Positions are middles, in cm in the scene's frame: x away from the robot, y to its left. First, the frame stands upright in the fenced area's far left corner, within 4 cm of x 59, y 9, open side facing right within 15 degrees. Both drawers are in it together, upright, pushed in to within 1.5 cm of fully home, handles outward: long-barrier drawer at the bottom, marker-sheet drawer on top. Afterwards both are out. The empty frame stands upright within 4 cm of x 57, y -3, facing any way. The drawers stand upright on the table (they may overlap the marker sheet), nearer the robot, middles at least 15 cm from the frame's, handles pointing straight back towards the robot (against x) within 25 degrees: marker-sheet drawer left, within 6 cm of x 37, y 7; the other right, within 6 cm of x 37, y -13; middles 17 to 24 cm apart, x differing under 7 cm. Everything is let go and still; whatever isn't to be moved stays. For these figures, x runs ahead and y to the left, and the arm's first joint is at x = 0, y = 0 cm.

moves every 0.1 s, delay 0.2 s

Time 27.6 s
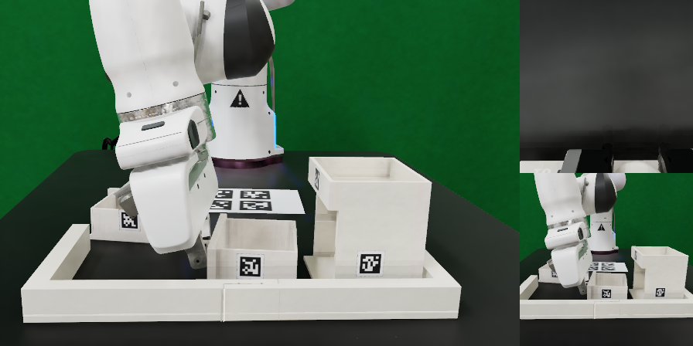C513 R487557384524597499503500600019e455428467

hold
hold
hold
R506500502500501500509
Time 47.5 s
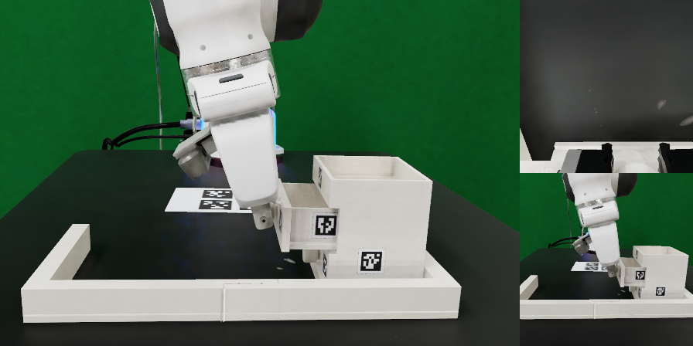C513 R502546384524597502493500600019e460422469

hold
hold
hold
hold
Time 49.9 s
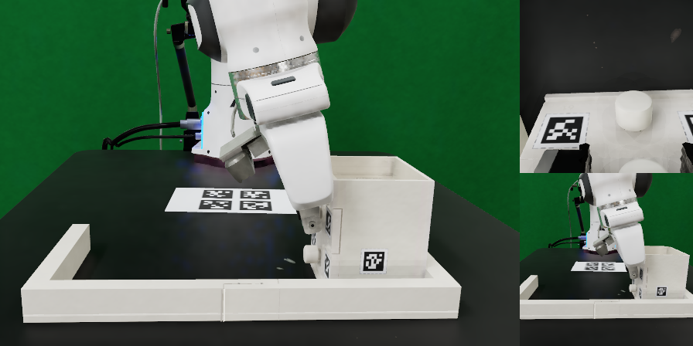C513 R514546385525597501494501600035e466423466

R492496500
R486494500
R482492499
R482492499
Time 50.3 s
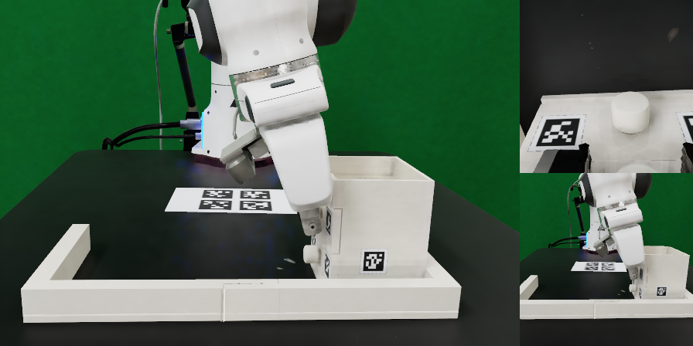C513 R514547385525597501495501600035e465423466

R484491500
R486492502500497500500
R487491502501497500500
R488491503501497500500
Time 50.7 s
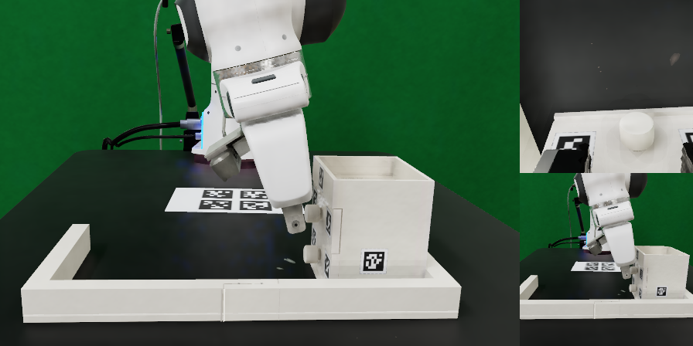C513 R510546384525597499497502600035e464422467

R488491504501497500500
R490491504502496500500
R493491505502496500500
R496492505502496500500
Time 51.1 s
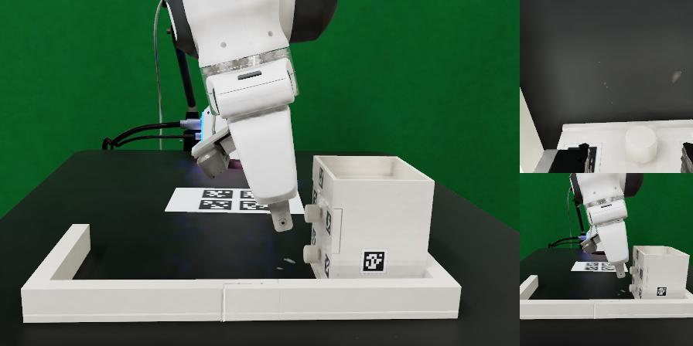C513 R506546383524597498497502600035e463422468

R498492506502497499500
R498493506502497499500
R498493506502497499500
R498493505502497500500
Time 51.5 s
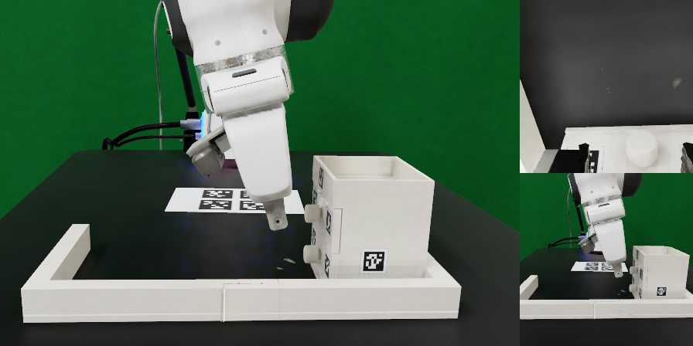C513 R506545383524597498496503600035e463422469

R499495503
R500497502
hold
hold
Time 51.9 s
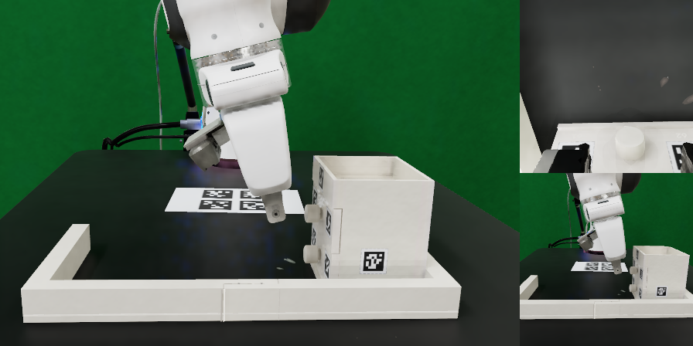C513 R505543384524597500493501600035e462421470

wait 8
R510506499
R520511500501499500500
R526512501
R530513501
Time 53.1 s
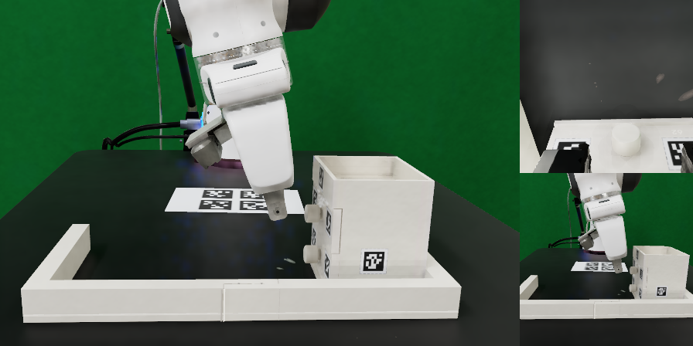C513 R506543385524597501493501600035e463420470

R521511499500500501495
R512509496500501501495
R504507494499502501495
R501506494499502500495
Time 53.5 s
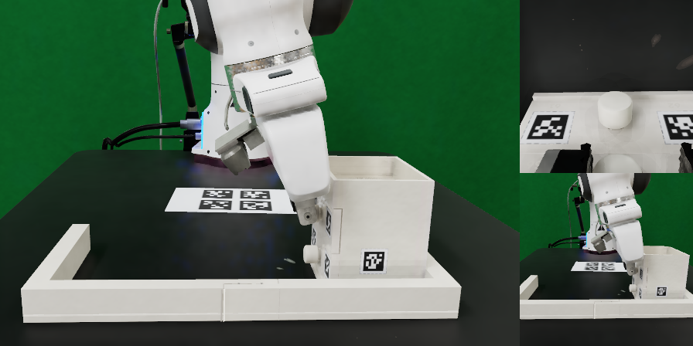C513 R513545387524597503490499599033e465421468

R500506493499502500495
R501506494499502500495
R502506494499502500495
R503505495499501500495
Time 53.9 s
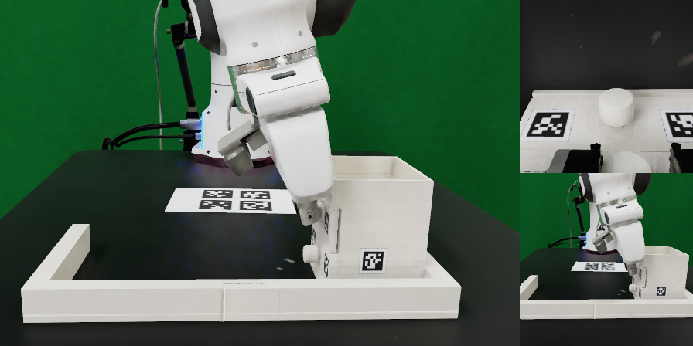C513 R513545387524597503490499600026e466421468

R503504496499500500495
R501502497499500500495
R500500498499500501495
R499499500499500501495
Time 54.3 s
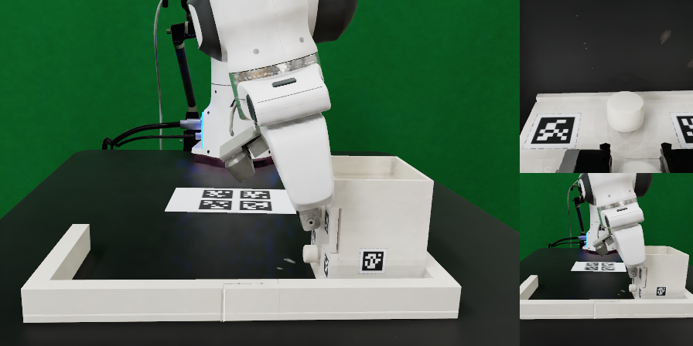C513 R514547386524597503492499600020e466422466

R499499500499500500495
R499499501500500500495
R488499501500500500509
R477498502
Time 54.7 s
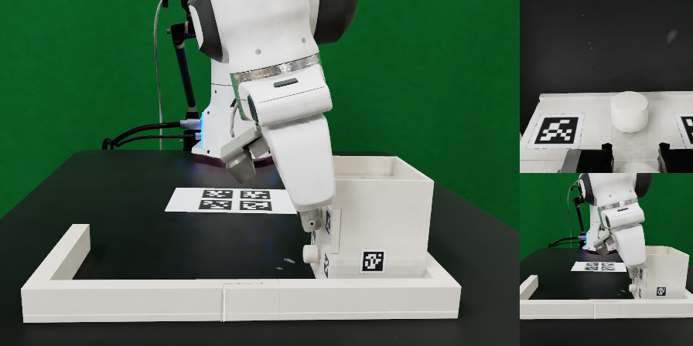C513 R514547385524597502492500600019e466423466

R463498501
R454498501
R462497502
R466497503
